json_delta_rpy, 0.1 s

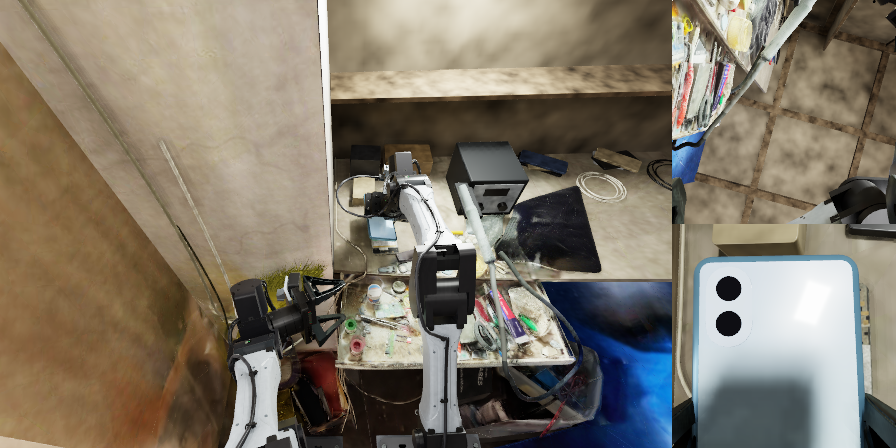R 563 -83 91, 47 22 -85, 3 -97 -23, 77. L 253 38 168, 41 -91 -12, 28 0 96, 98. Camera -61 32 802, 64 1 -77, -1 -100 -2

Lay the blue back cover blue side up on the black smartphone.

{"right": {"position": {"x": 1.3, "y": -0.3, "z": -6.8}, "rotation": {"roll": -1.5, "pitch": 0.0, "yaw": 0.1}, "grip": 0.68}, "left": {"grip": 1.00}}
